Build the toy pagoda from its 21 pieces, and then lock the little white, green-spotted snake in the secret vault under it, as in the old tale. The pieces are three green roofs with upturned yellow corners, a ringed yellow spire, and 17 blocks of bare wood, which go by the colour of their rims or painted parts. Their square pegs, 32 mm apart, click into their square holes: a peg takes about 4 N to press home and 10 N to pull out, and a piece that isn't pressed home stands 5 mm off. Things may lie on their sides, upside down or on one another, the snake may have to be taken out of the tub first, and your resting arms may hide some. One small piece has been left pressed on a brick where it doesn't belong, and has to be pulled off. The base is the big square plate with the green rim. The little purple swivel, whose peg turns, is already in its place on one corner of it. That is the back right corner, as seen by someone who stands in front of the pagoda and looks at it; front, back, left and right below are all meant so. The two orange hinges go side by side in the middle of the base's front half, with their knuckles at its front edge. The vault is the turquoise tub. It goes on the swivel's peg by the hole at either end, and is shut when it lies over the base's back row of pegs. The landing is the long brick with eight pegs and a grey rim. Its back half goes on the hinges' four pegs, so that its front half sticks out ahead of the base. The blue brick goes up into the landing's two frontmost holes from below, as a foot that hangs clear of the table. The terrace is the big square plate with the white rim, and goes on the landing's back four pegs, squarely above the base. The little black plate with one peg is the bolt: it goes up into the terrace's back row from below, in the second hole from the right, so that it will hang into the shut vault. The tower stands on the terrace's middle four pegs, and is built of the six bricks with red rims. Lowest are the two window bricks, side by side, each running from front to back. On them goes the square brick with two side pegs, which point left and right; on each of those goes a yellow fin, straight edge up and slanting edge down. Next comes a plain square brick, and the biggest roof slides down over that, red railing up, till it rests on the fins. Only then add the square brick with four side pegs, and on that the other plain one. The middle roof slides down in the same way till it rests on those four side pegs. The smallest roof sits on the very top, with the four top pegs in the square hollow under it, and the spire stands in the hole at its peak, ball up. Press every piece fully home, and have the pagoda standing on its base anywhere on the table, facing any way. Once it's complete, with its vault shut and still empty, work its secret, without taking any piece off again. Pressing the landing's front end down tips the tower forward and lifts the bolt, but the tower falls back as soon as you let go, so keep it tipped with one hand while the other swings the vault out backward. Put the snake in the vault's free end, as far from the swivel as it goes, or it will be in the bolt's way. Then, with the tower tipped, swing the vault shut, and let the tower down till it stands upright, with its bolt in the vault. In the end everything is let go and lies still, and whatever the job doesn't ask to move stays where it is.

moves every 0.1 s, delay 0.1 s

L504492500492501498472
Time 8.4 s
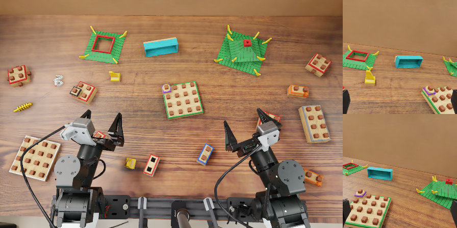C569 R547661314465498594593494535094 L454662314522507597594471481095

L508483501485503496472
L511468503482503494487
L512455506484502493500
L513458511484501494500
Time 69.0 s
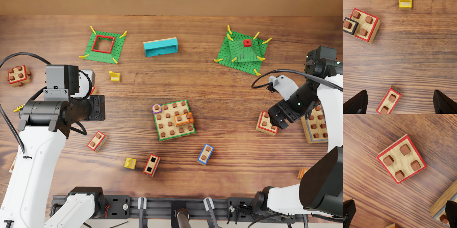C569 R586682315496600503584502554084 L445665321501590543600497505061

R529502477497519498500
R531503472497522498500
R526502477497518498500
R525502475497519499500
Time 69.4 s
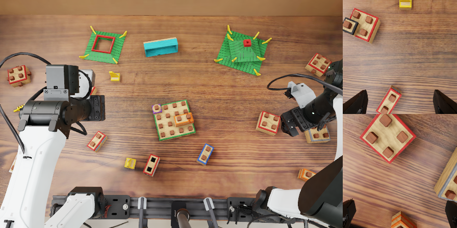C569 R594682308497600504593502536084 L445665321501590543600497505061

R527503470496521499500
R530504462496526499500
R528503461497527499500
R525503460496527499500
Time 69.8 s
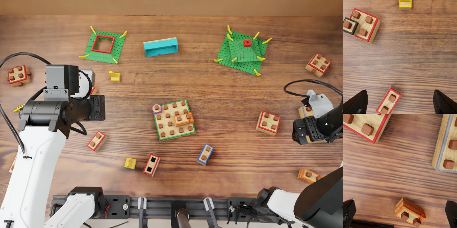C569 R601682298498600505599502514084 L445665321501590543600497505061

R522503459496527500500
R519504459496527500500
R516505458496527500500
R511504471496519500500
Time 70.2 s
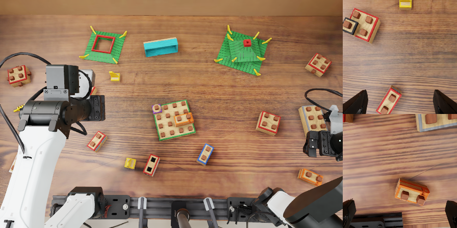C569 R607682285499600505599502485084 L445665321501590543600497505061

R508507474496517500500
R508510474496517500500
R508511472496517501500
R509512481497512500500
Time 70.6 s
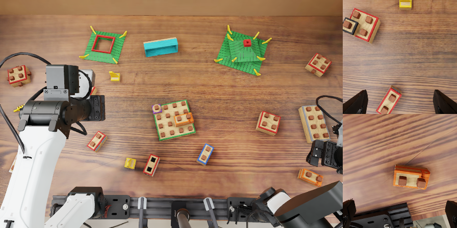C569 R607684277498600504594503467084 L445665321501590543600497505061

R508514489497507500500
R506514493496504500500
R506513494496503500500
R506513494496503501500
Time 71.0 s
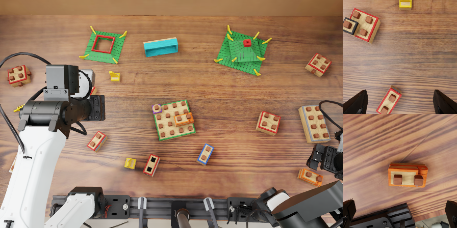C569 R608687275499600505592502461084 L445665321501590543600497505061

R505513494496503501500
R505514493496502501500
R505513493495502502500
R505510493495502502500
